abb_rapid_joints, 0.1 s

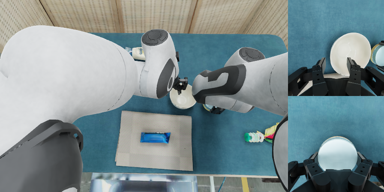R joints 13 17 -15 -141 12 158 32, 474 -287 39, 0 0 -100, -100 0 0, 73. L joints -25 23 -9 -123 -21 152 -60, 490 -109 94, 0 -27 -96, 0 -96 27, 45. Camera 153 -6 775, 42 1 -91, 4 -100 0
T_ROB_R: MoveAbsJ [12.6,17.5,-15.2,-141.4,11.6,157.7,32.1], vmax, fine, tool0;
T_ROB_R: g_MoveTo 72.9;
T_ROB_L: MoveAbsJ [-24.6,22.8,-9.3,-122.5,-21.0,152.4,-60.3], vmax, fine, tool0;
T_ROB_L: g_MoveTo 45.0;

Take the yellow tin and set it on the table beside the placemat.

T_ROB_R: MoveAbsJ [12.3,18.3,-14.8,-141.4,12.1,158.4,31.6], vmax, fine, tool0;
T_ROB_R: g_MoveTo 33.4;
T_ROB_L: MoveAbsJ [-24.1,24.0,-9.5,-122.9,-21.6,153.7,-59.1], vmax, fine, tool0;
T_ROB_L: g_MoveTo 31.9;
